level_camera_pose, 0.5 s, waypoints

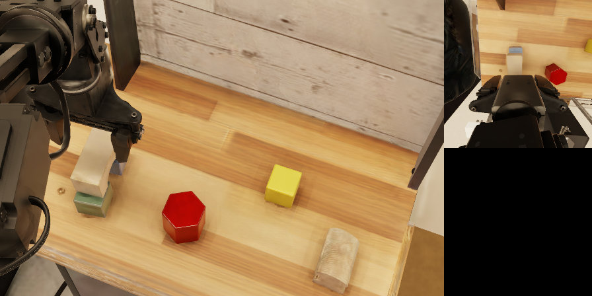R -117 535 315, -1 100 -1, 96 1 -29, 55. Camera 640, 0 87 49, 100 0 0
R471634329499600499596501471055

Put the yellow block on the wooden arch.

R490630328499600500595501469056
